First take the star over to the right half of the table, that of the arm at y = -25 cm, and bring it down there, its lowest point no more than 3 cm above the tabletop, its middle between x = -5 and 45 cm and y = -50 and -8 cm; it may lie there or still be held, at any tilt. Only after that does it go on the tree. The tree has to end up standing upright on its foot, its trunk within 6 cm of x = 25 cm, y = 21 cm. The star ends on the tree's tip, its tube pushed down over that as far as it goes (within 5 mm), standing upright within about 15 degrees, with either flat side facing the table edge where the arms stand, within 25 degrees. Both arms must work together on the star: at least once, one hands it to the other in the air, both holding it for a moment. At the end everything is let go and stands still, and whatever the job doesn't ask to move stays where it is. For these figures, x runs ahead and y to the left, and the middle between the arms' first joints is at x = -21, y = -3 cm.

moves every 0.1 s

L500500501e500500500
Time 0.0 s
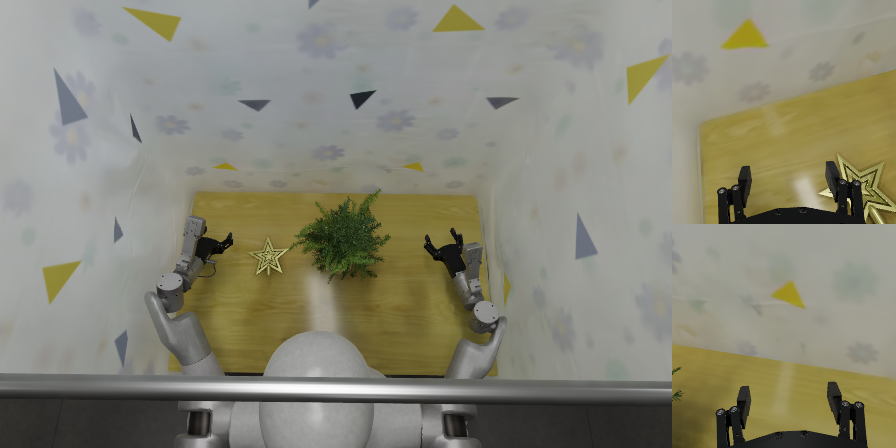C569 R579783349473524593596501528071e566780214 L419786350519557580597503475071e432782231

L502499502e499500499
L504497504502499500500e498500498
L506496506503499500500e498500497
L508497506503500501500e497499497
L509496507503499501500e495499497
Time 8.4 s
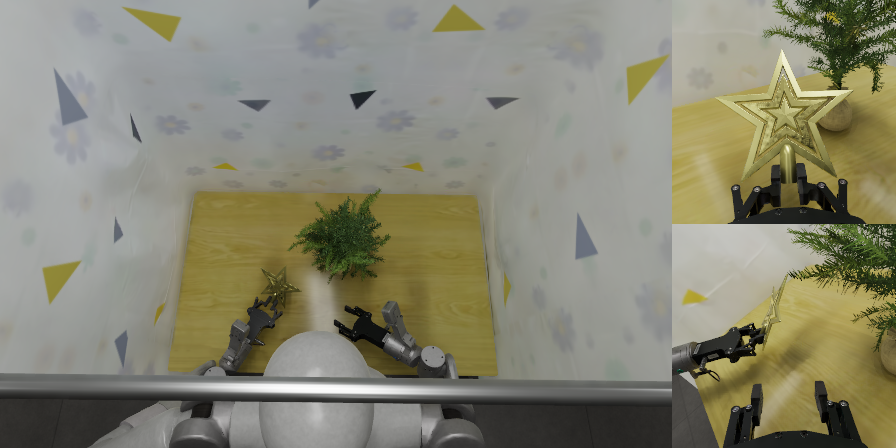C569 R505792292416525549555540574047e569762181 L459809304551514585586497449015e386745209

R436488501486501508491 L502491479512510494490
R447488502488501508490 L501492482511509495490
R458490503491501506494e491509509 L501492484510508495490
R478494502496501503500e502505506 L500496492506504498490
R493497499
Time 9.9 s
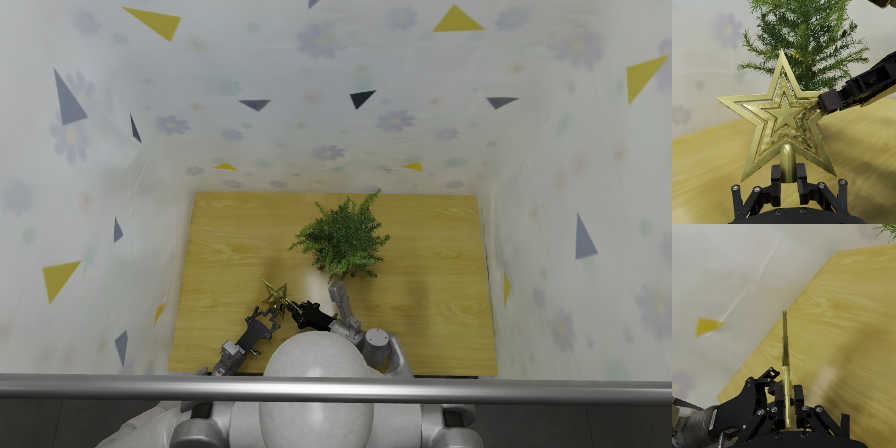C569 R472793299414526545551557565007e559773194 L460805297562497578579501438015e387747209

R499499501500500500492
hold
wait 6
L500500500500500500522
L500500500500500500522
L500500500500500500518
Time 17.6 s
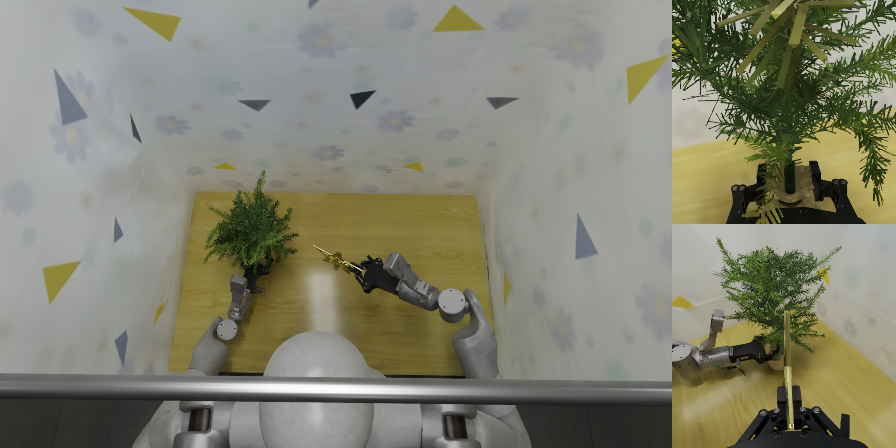C569 R511756319414529541544503590005e601765225 L447814346529500596596500471040e405770221

R461449525503491500496 L493500479
R457450523504491500496 L489502467
R455451521503491499496 L487501461
R453452518502490499496 L485496457
R452452518502490500496 L485489456500501500500
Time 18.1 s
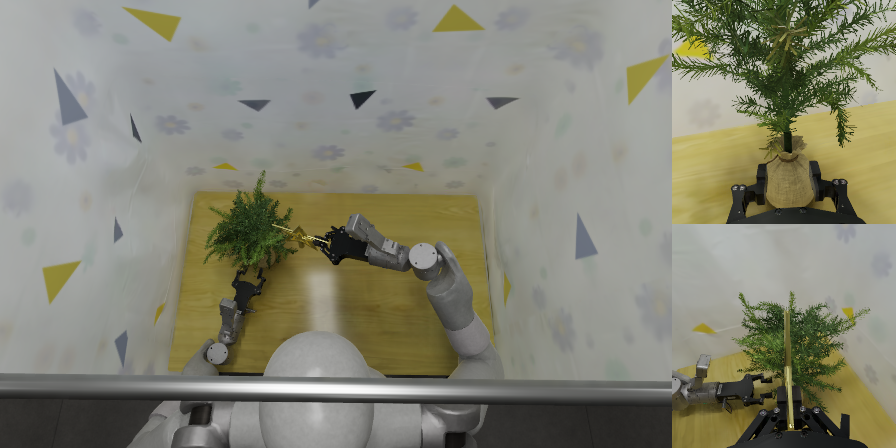C569 R489735329409530527529501596005e591764263 L441812328529499596596500471040e399761210

R452457517502491500496 L486475461501503500500
R452461515502492499496 L486464465502503499500
R454473513501494499496e473473542 L488454471503503499500
R456483511501496500496e475478530 L490453474502504499500
R460494509 L490451475503505499500
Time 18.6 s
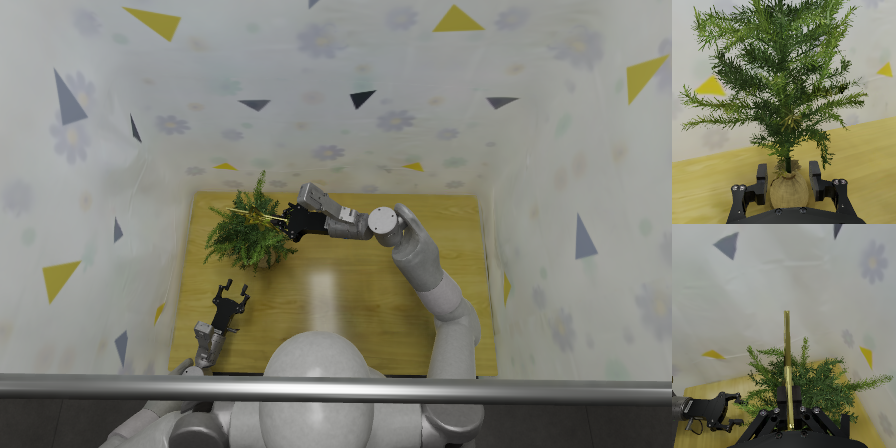C569 R466722336407531518519500598005e575753285 L435790312534493594594500466040e386739203

R461498506 L490452475503505499500
R466501505 L493462479501504500500
R470502505 L496471483500503500500e494463496
R483501502e493494506 L498486490e500483491
R494500499e501495503 L497497496
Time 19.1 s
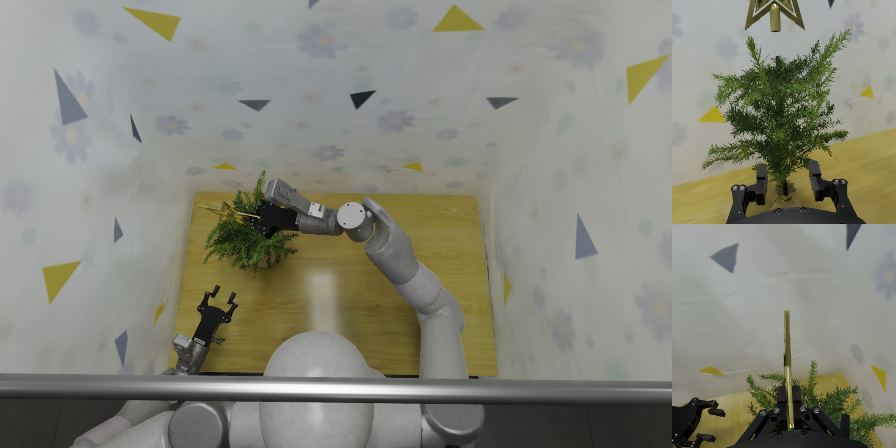C569 R452722337406531517518500598005e566751289 L432774304538490592592500462040e379720204

R501500502
hold
hold
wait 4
R500507501
R501513502
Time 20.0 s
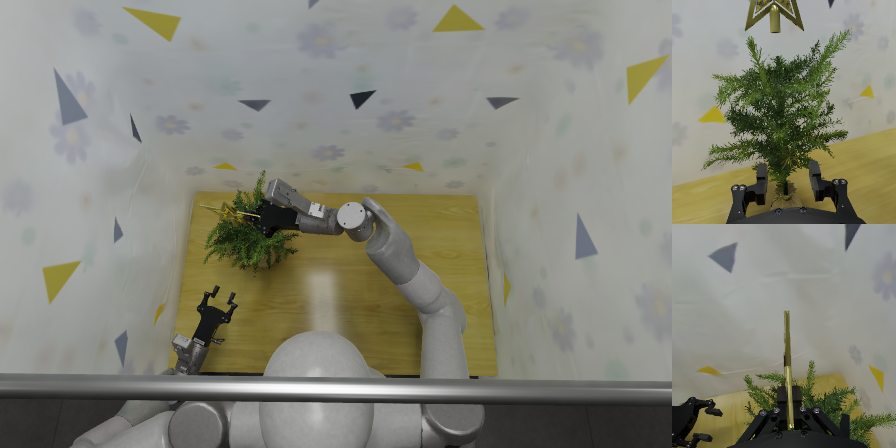C569 R452723338406530518518499598005e567751289 L432774304538490592592500462040e379720204

R502517503
R502517502
R501516501e510502497
R501515500e509500497
R502513502
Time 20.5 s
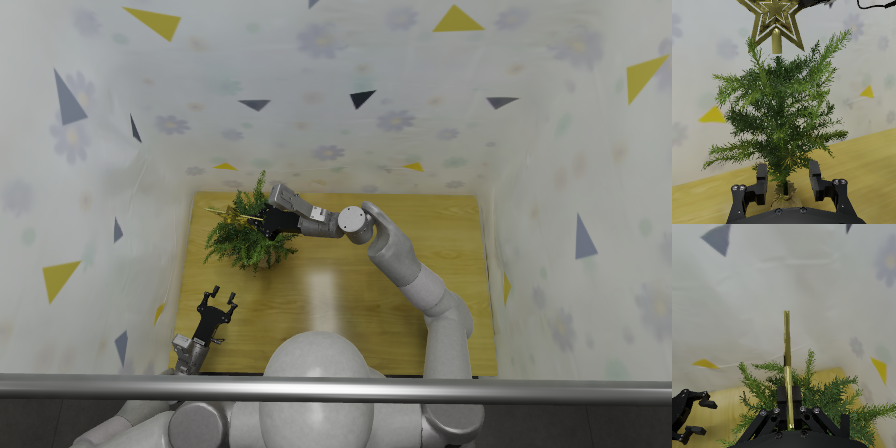C569 R453730339406531518518500598005e570752287 L432774304538490592592500462040e379720204

R501512501
R500513500
R500513500
R500512500
R500512499
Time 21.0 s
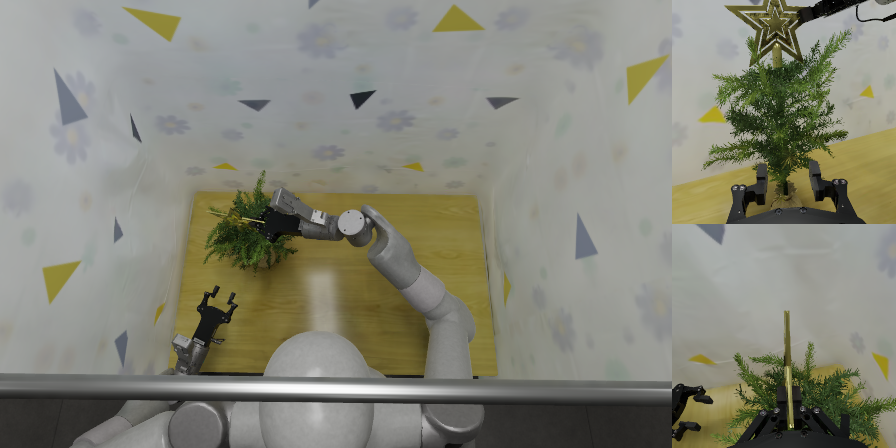C569 R453736339406531518519500598005e571754286 L432774304538490592592500462040e379720204

R500511499
R500509500
R501505500
R501503499
hold
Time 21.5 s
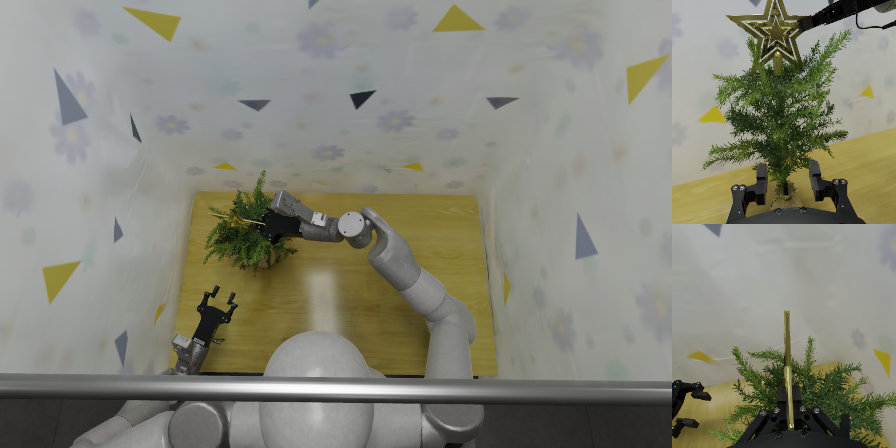C569 R453738339406531518519500598005e572755285 L432774304538490592592500462040e379720204

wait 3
R500501500500500500528
R500501500500500500528
R500501500500500500521
R500500500500500500505
hold
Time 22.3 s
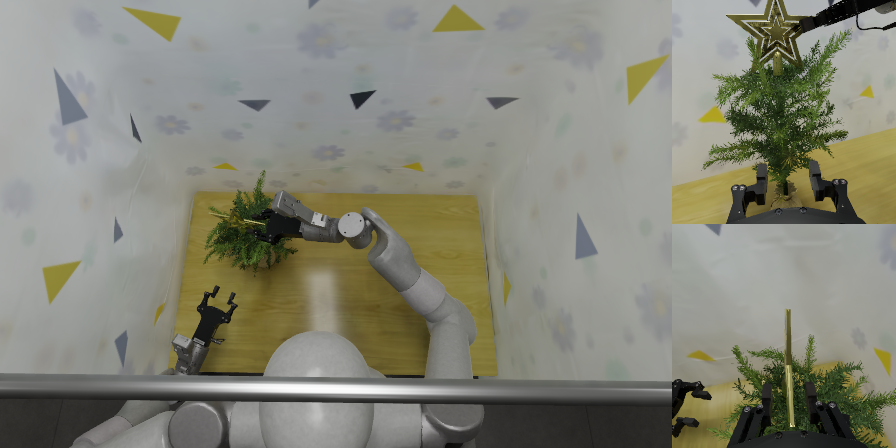C569 R453739339407531518519500598031e573755284 L432774304538490592592500462040e379720204

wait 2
R509496498
R518491496
R528488495
R533486494
R535486495
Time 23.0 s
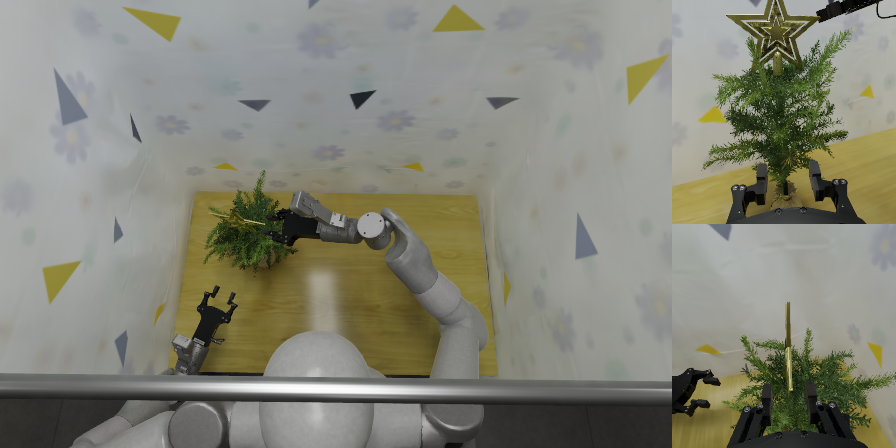C569 R465733336406531517518500598031e580754282 L432774304538490592592500462040e379720204

R534486494
R530488495
R526490496
R514495498
R505499500
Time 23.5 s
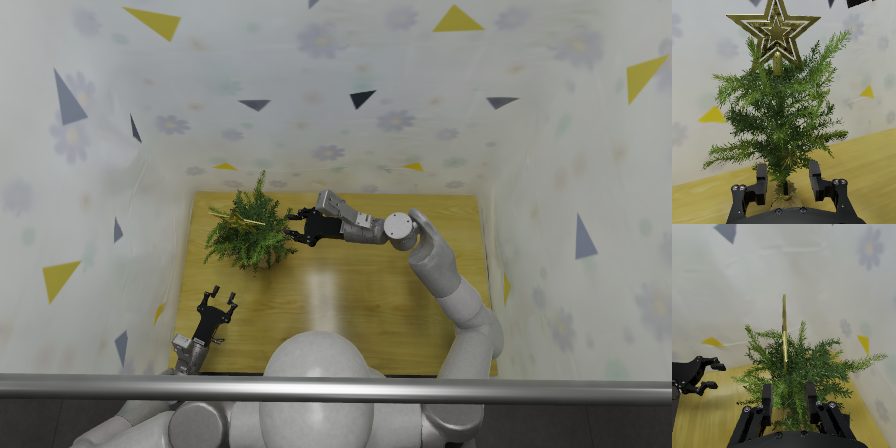C569 R476728335407531518519500598031e588752279 L432774304538490592592500462040e379720204

hold
hold
hold
hold
hold
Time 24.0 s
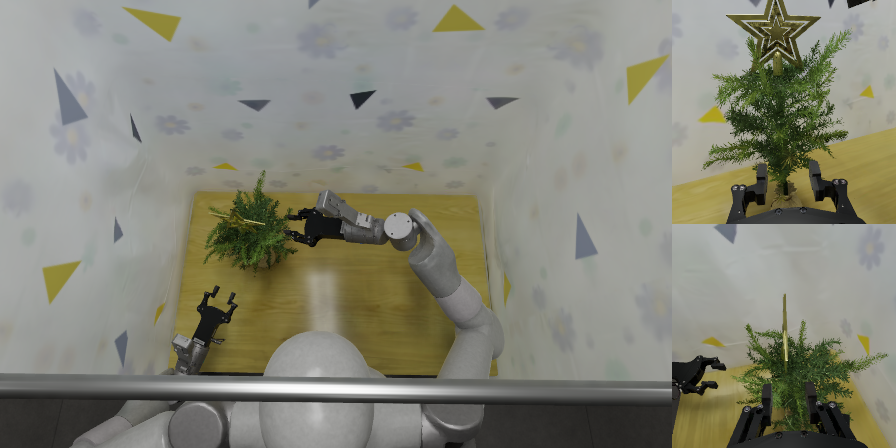C569 R476728335407531518519500598031e588752279 L432774304538490592592500462040e379720204

hold
hold
hold
hold
hold
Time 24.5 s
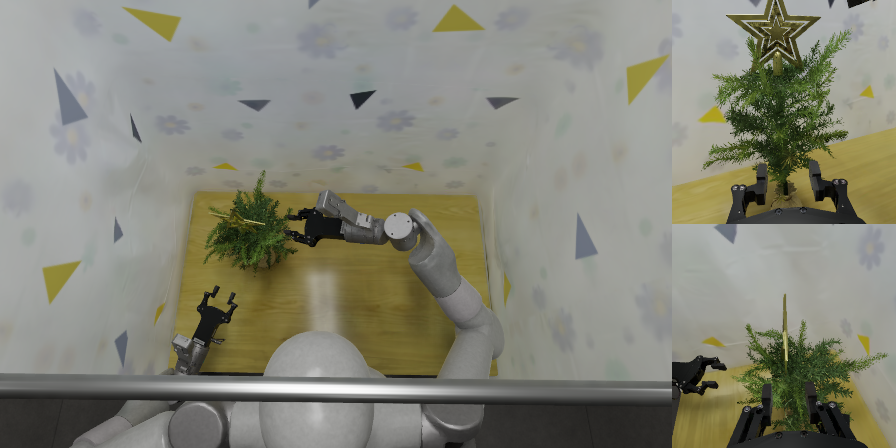C569 R476728335407531518519500598031e588752279 L432774304538490592592500462040e379720204

hold
hold
hold
hold
hold
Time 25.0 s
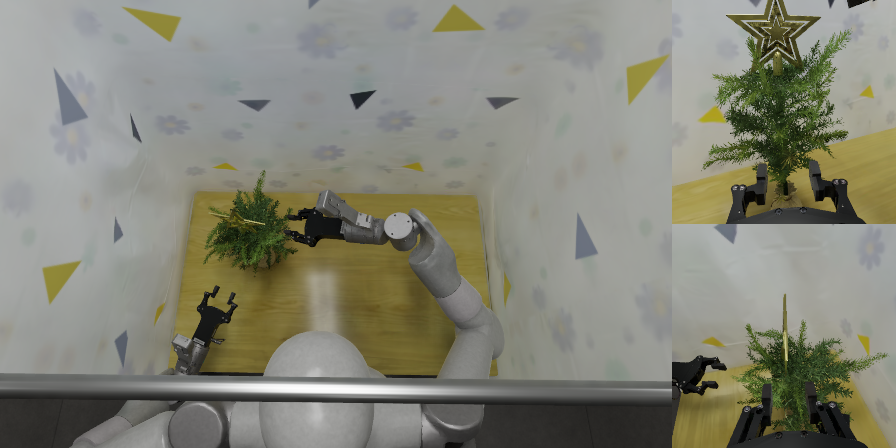C569 R476728335407531518519500598031e588752279 L432774304538490592592500462040e379720204

done
